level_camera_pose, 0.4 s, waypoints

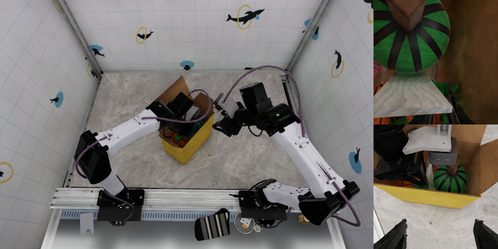R 102 654 395, -59 72 36, 53 1 85, 64. L -9 779 416, 41 90 17, 80 -26 -54, 14. Camera 946, -3 87 50, 100 3 0
R525664349441572536553501585064 L498695354541590517580474446014

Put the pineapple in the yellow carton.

R525664349441572536553501585065 L498695354540590517580474446007
